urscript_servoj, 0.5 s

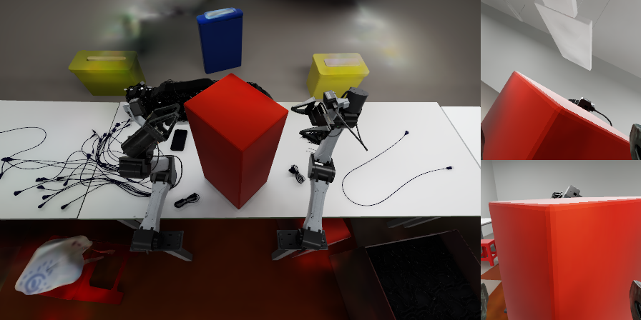R joints 166 18 134 -95 67 -18, 290 -226 451, -13 98 14, 99 13 -1, 97. L joints 175 1 57 85 -48 114, 289 161 486, 46 -78 42, -83 -21 52, 98. Camera -158 -21 970, 50 -2 -87, -1 -100 2
servoj([2.8897, 0.3115, 2.3394, -1.6626, 1.1621, -0.3209]) # right
rq_move(2) # right
servoj([3.0578, 0.0215, 0.9946, 1.4913, -0.8308, 1.9951]) # left
rq_move(2) # left

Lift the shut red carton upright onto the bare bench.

servoj([2.8893, 0.3115, 2.3396, -1.6629, 1.1621, -0.3193]) # right
rq_move(1) # right
servoj([3.0530, 0.0230, 0.9699, 1.5243, -0.7565, 1.9863]) # left
rq_move(0) # left
